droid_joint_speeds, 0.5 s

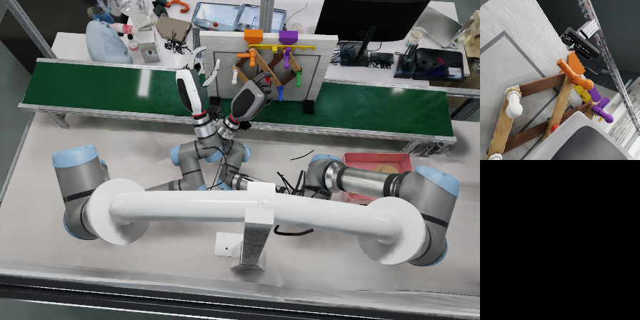R joints 24 -8 29 -33 -40 91, 663 -30 469, 93 -34 -11, -1 -33 94, 44, tips -34 100 204, -33 159 204, -24 122 123, -46 121 109, -64 115 91. L joints -30 -119 -116 -87 25 -195, 595 181 673, 53 -64 56, 33 76 56, 50, tips 39 98 200, 35 162 201, 26 121 119, 47 120 105, 66 113 87. Camera -203 24 1623, 40 3 -92, 8 -100 0

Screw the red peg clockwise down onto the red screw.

[0.00, -0.40, 0.56, -0.86, -0.10, 0.30, 0.46, 0.000, 0.000, 0.000, 0.000, 0.000, 0.000, 0.000, 0.000, 0.000, 0.000, 0.000, 0.000, 0.000, 0.000, 0.000, 0.00, 0.00, 0.00, 0.00, 0.00, 0.00, 0.40, 0.000, 0.000, 0.000, 0.000, 0.000, 0.000, 0.000, 0.000, 0.000, 0.000, 0.000, 0.000, 0.000, 0.000, 0.000]
